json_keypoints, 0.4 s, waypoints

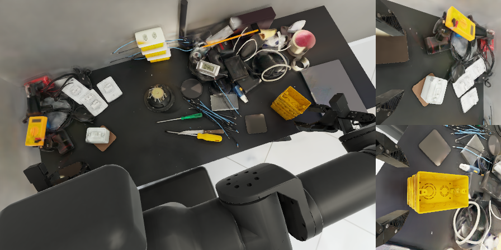R 197 -694 68, 52 26 -81, 46 -89 0, 88. L 275 268 101, 62 0 -79, 0 -100 0, 105. Camera 105 -143 887, 24 -8 -97, -31 -95 0
{"right": {"points": [135.0, -725.2, 165.7, 172.4, -645.6, 67.8, 221.8, -741.7, 68.1]}, "left": {"points": [200.6, 267.5, 195.5, 275.0, 205.2, 101.2, 274.5, 329.9, 100.9]}}

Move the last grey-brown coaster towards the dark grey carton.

{"right": {"points": [147.4, -690.0, 235.5, 165.2, -615.0, 128.6, 229.4, -703.0, 133.2]}, "left": {"points": [200.8, 267.4, 195.6, 275.0, 205.4, 101.3, 274.4, 329.7, 101.0]}}
